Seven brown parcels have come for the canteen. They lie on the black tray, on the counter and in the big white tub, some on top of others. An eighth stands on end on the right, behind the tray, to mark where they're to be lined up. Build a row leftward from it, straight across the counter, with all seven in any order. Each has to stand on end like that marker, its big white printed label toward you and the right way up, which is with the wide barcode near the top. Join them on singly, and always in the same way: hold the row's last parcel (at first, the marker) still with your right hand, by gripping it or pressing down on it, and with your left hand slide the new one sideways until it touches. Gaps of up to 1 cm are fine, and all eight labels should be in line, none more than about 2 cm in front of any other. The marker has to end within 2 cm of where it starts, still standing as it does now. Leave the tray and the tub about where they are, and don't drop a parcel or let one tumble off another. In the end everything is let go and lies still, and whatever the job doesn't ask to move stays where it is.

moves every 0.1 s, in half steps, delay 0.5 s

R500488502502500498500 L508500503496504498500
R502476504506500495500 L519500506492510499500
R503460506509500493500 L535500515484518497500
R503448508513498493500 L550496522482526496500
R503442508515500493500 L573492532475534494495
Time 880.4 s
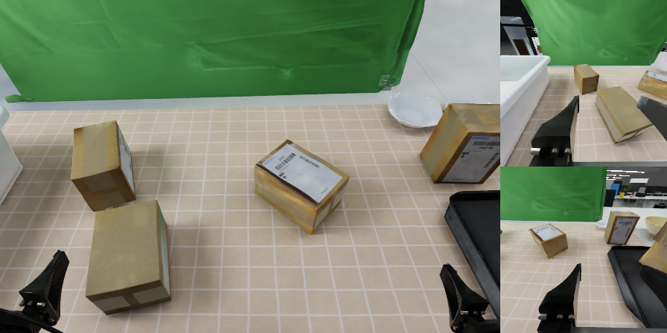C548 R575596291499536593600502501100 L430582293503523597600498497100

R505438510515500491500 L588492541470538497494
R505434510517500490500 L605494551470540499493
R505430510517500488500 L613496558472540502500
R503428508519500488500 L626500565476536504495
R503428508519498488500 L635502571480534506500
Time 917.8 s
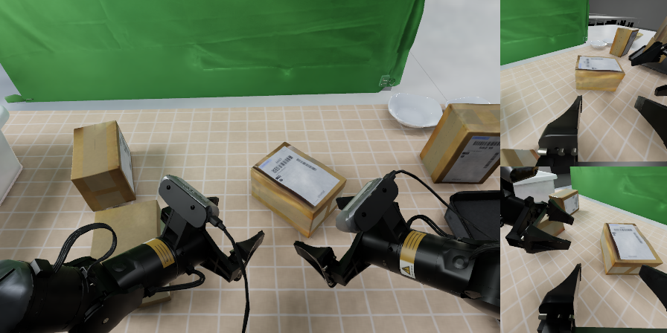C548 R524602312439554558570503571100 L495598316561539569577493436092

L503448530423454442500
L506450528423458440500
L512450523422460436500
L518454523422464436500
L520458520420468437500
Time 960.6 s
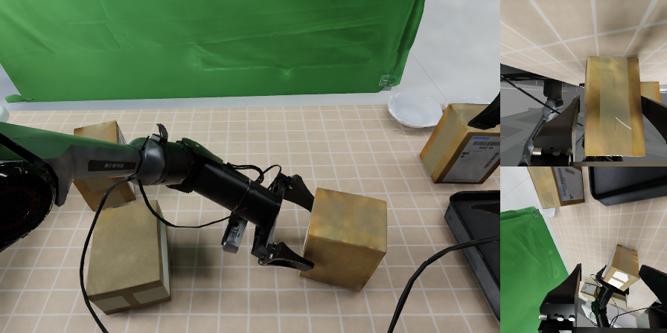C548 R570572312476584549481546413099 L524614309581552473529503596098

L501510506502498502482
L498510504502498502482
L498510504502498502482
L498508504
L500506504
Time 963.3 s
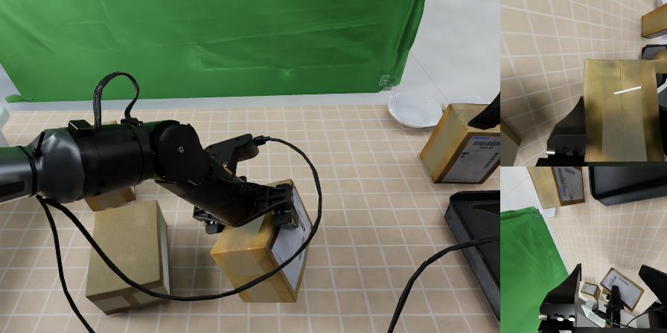C548 R570572312476584549481546413099 L506601314547586519588456480081

L489514511521518508490
L495502508512510503490
L499496506508504499490
L498496504
L498496504
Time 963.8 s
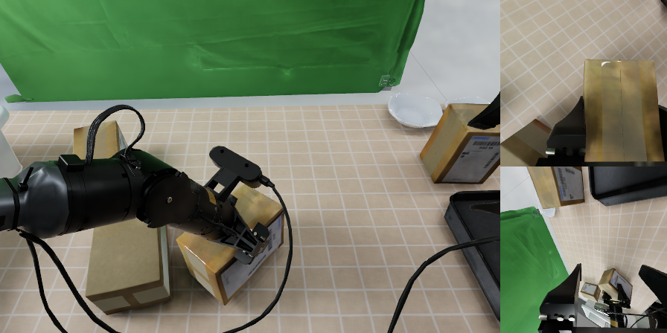C548 R570572312476584549481546413099 L498607314537587533575494434081

L498496504
L498494504
L498494502
L498494502
L498496502
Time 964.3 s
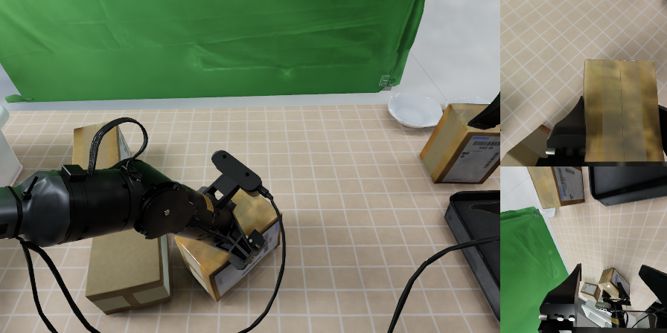C548 R570572312476584549481546413099 L498608315537586536571499430081

L500496502
hold
hold
hold
hold
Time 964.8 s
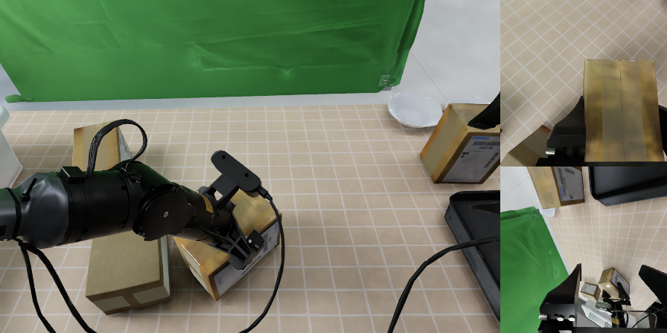C548 R570572312476584549481546413099 L497608315537585537571500429081

R509502509501500494500 L498506498
R518504521503498488500 L496514496
R545510554511494465477 L496522496
R570516586517488444477 L498526498
R588520611520478424466 L500520500500500500506
R595522620518472412477 L502516500
R591522621516464406468 L500516498498500500520
R584516615514458406478 L500516498496500502519
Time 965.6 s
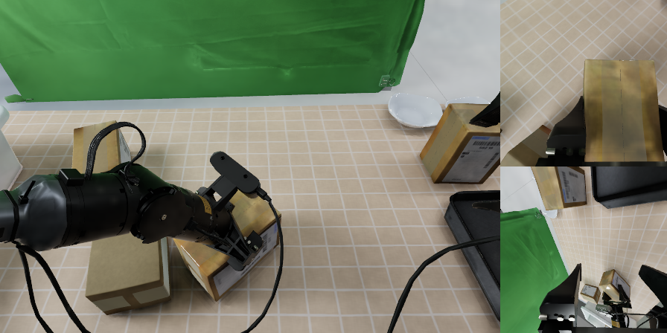C548 R572572313480584551483549414093 L497609315537585538571500429081

R576516610508452407478 L495506492496498502512
R569520604502450407488 L489496487494498503500
R567526599494448410494 L480468480494498503500
R564532593490446412500 L471444470494500505500
R563540573486454429500 L465430465494500505500
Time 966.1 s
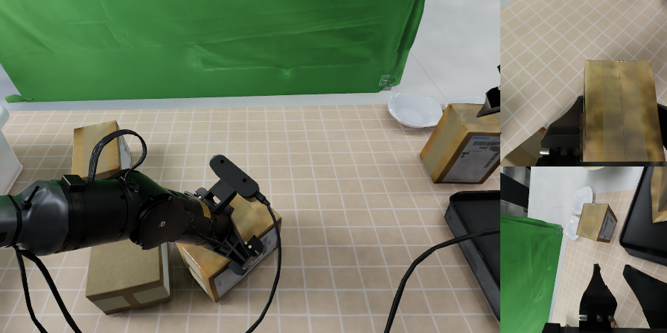C548 R589575335515578561526557422039 L497610315539584539570501428093

R557546557483462445500 L463426465496500504500
R541548533485478467500 L467442471491500509500
R526548518486490483500 L472462476485498513500
R515544507488498495500 L483490485481498518500
R512542501490502499500 L489508493482498520500
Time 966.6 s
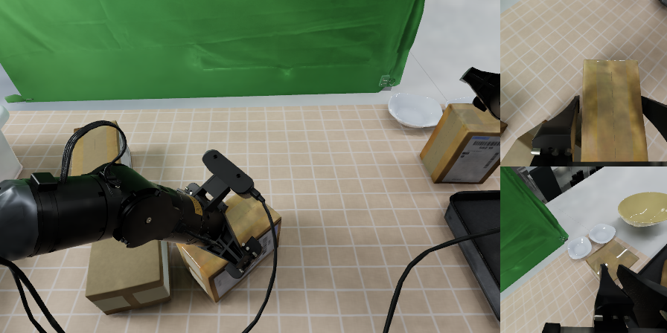C548 R602579356533562571578524443022 L495604312538584538570500429099

R512530499492502501500 L494514499487500515500
R512520499 L496512498491500511500
R510514497 L496508498495500506500
R510512497 L498504498
R510510499 L498504498
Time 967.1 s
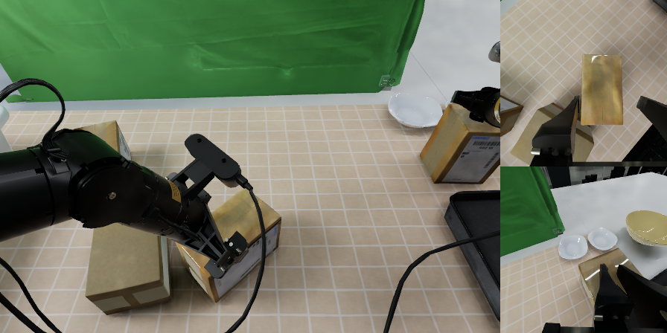C548 R607588362534562571589504454022 L490595308533588533570500428099

R510510499 L498504498
R508508499 L496504498
R504504500
R504504500
R502504500
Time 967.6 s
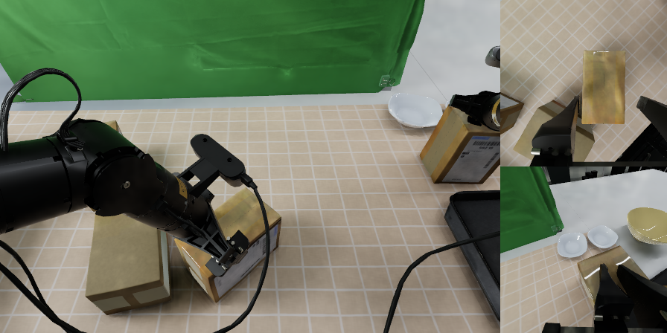C548 R607589362534563570589504454022 L490596308529591529570501428099

hold
hold
L502508502498500502500
L504514504495500506500
L507522507491500509500
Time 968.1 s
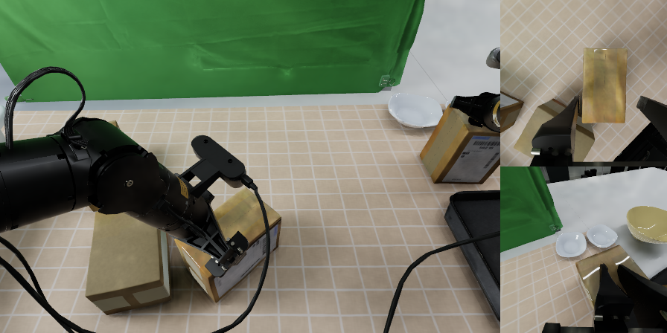C548 R608590362534563569588503453022 L490597308528592528570501429099

L505528508489500511500
L507530507489502513500
L507530507487502513500
L507534507485502515500
L507540507483500517500
L509550507480500522500
L509558509478500524500
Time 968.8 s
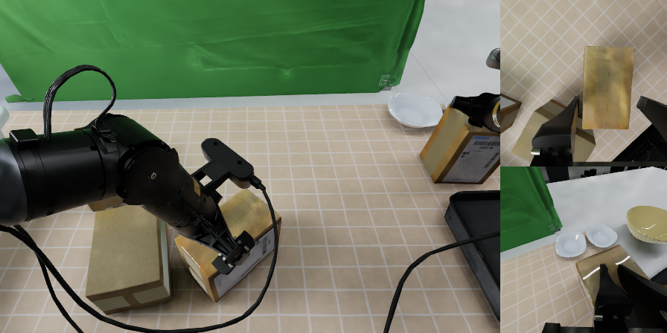C548 R608590362534564569588503453022 L491601309523594524570501429099

L508552505480502522500
L506542501482502520500
L504524500489502513463
L502510498495500506463
L500500496498500502477
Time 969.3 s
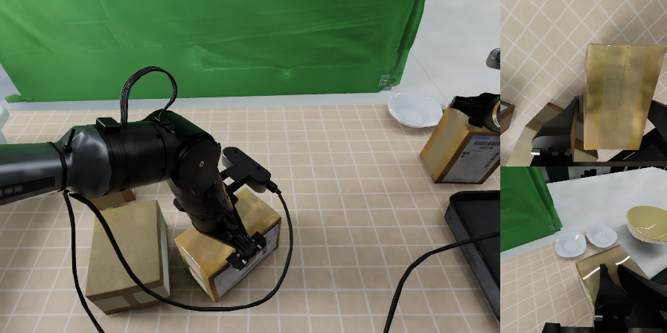C548 R608590362534563569588503453022 L493610312512599513570501429099

L500500496500500500482
L500500496500500500482
L498500496500500502482
hold
hold
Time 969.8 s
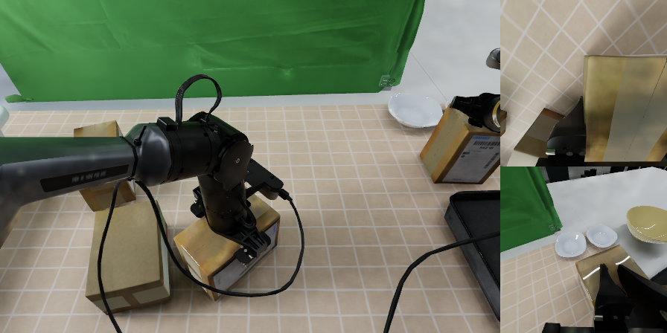C548 R608590362534563569588503453022 L494617313502600504570501428081

L500486496
L498472498
L513458511505500494490
L531446529515496487490
L568434564534490473490
L594428592547482464490
L620428614556480453490
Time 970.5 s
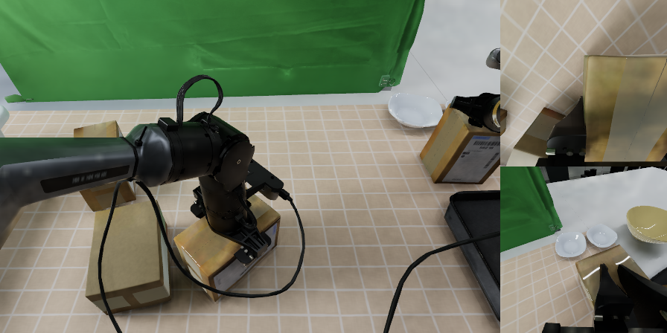C548 R608590362534563569588503453022 L494617313501600503570502428081

L635432627562480448490
L642446630562486446490
L642452630561492445490
L646458630563506442490
L649458626565516440490
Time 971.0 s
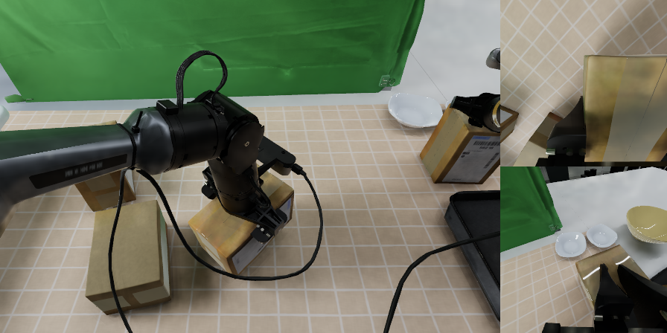C548 R608590362534563569588503453022 L503607322511598519575505434081

L652462615567534436490
L650466607565546434490
L632472583556560431490
L610476561544568428490
L586482519532576433490
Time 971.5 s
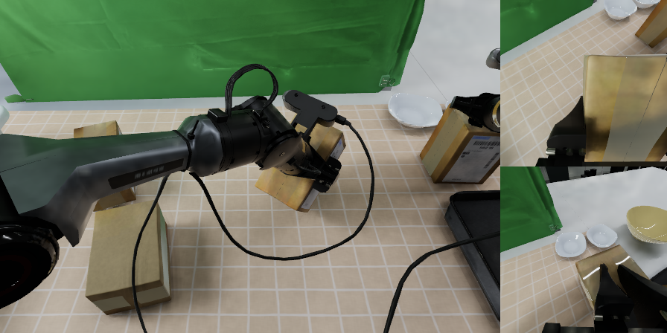C548 R608590362534563569588503453022 L529600347538574556580504441081

L567484488527580437490
L545482468522564452490
L531488459515548465490
L517482468508526477490
L510476479505514486490
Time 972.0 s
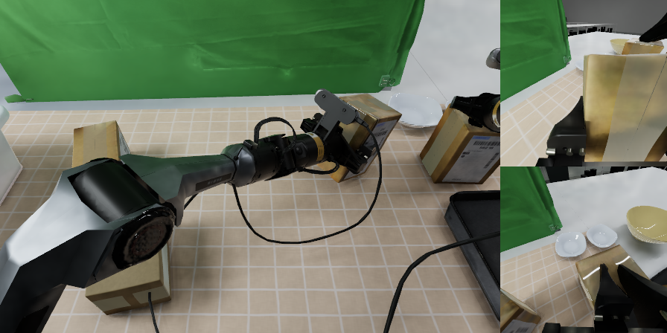C548 R608590362534563569588503453022 L555602364580527554556499417081

L505476490503506492490
L503474494503504492490
L504474496503504492490
L504476496503504492490
L502476496503504494490
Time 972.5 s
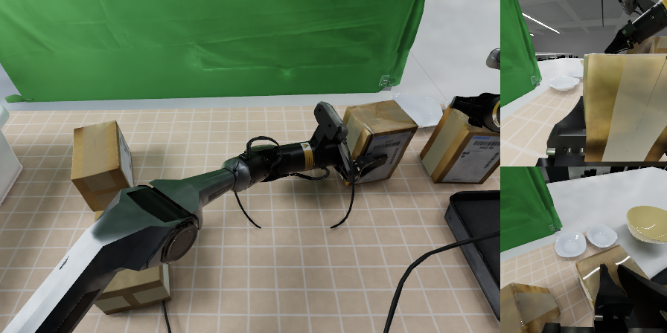C548 R608590362534563569588503453022 L562604360597501525525498403081

L502480498
L500486500
L500490502
L498494502
L498496502
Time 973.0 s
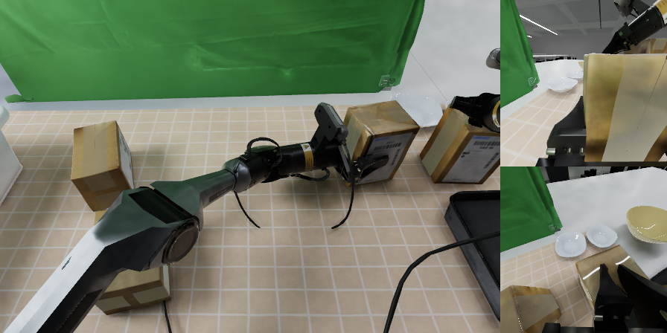C548 R608590362534563569588503453022 L562604359597499523523498403081

hold
hold
hold
hold
L500506500
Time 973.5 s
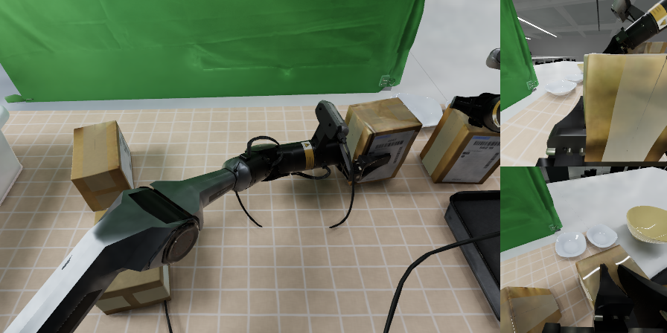C548 R608590362534564569588503453022 L562602359597497522522498403081

L498514500
L498524500
L500532500
L500530500498498502506
L500522502
L498514502
L498514502
L498516502
L498518502498498502519
L498520502498498502519
L490520499498498502512
